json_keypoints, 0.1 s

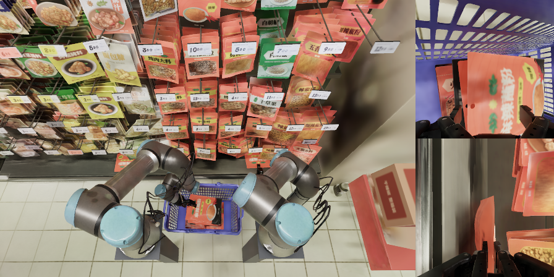R 554 -350 237, 99 1 -15, 15 0 99, 12. L 290 129 180, -10 -54 -83, -14 -82 55, 88. Camera -143 -10 1857, 50 1 -87, -1 -100 -2
{"right": {"points": [435.1, -350.8, 254.9, 551.3, -349.8, 220.8, 556.2, -349.8, 252.3]}, "left": {"points": [302.1, 193.9, 280.5, 282.4, 84.6, 210.2, 298.0, 172.9, 150.8]}}

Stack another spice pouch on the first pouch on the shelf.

{"right": {"points": [449.8, -351.5, 265.4, 560.1, -350.5, 217.2, 566.6, -350.5, 236.2]}, "left": {"points": [302.7, 179.6, 255.0, 281.7, 68.2, 188.5, 297.4, 154.0, 126.2]}}
